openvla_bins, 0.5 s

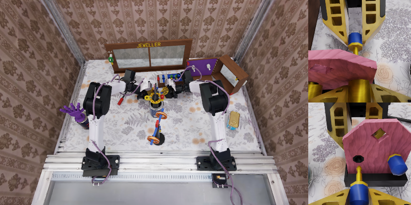R 56 -59 1078, -92 22 33, -2 -86 51, 15. L -15 -55 1077, 88 24 42, 0 87 -50, 18. Camera 947, -4 -50 -86

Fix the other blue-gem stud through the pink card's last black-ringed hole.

128 128 128 128 128 128 1 128 128 128 128 128 128 0
